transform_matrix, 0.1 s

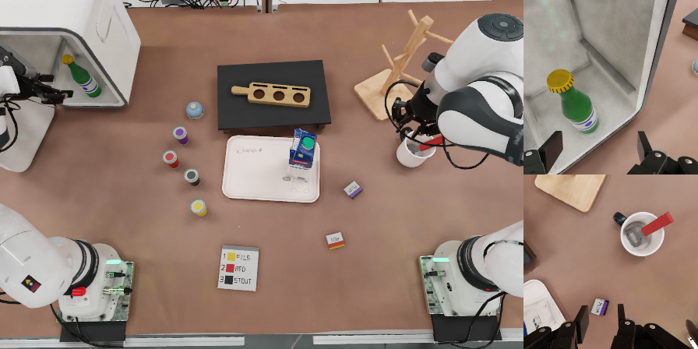R 308 -335 263, 0 0 -100, -49 -87 0, 36. L 508 626 197, 53 -38 -76, -63 -78 -5, 80. Camera -96 26 1037, 35 1 -94, -1 -100 -2
right matrix: 0.870 -0.494 0.001 0.308 -0.494 -0.870 0.000 -0.335 0.001 -0.001 -1.000 0.263; gripper: 0.036
left matrix: 0.575 -0.626 0.528 0.508 -0.501 -0.779 -0.377 0.626 0.647 -0.048 -0.761 0.197; gripper: 0.080

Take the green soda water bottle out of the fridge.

left matrix: 0.676 -0.450 0.583 0.511 -0.363 -0.892 -0.269 0.623 0.641 -0.030 -0.767 0.161
